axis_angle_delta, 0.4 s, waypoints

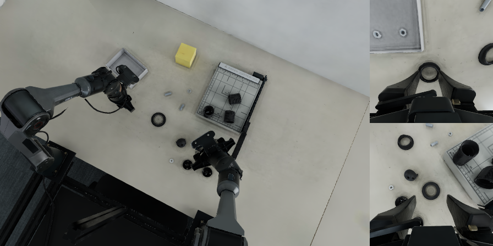R 266 -175 57, 23 36 -91, 85 -53 1, 69. L 300 188 30, 2 1 -100, -35 -94 -1, 42. Camera 130 -156 1101, 17 8 -98, 43 -90 0

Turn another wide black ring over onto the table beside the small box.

right position: 0.0 0.0 0.0; rotation: 0.28 0.00 -0.96 0.3; gripper: 7.0
left position: -0.4 0.0 -1.3; rotation: -0.34 0.94 0.08 0.6; gripper: 2.9
